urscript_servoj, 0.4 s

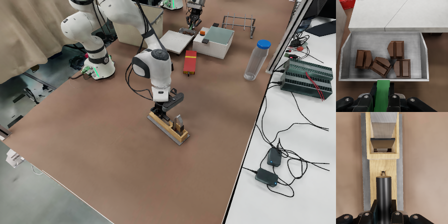R joints -10 22 -6 -125 -8 151 9, 552 -694 72, 4 -12 -99, -28 -95 11, 21. L joints -49 16 8 -146 -105 149 149, 318 177 42, -1 -62 -79, -100 2 0, 19. Camera 862 -1147 851, -31 50 -81, 88 48 -3
servoj([-0.1681, 0.3814, -0.1077, -2.1900, -0.1439, 2.6414, 0.1558]) # right
rq_move(194) # right
servoj([-0.8605, 0.2746, 0.1369, -2.5431, -1.8371, 2.5992, 2.6008]) # left
rq_move(200) # left

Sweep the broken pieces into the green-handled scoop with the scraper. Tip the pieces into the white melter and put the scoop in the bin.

servoj([-0.1693, 0.3927, -0.1076, -2.1880, -0.1434, 2.6512, 0.1555]) # right
rq_move(124) # right
rq_move(254) # left
